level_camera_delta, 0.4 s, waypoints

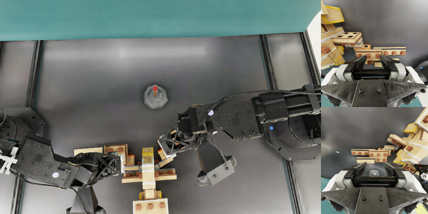R 74 576 87, 1 100 -1, -87 1 -49, 60. L -158 639 26, 10 98 15, -99 11 -6, 45. Camera 704, 1 96 29, 100 -1 0

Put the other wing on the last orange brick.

R500500500500500500501 L506503501499500498455
